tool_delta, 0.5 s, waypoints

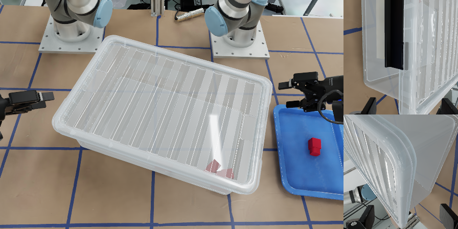R -310 608 385, 76 45 47, -58 79 19, 87. L 373 606 425, -75 62 24, -59 -79 18, 87. Camera 805, 5 87 50, 100 -6 0

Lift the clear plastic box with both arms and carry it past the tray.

done
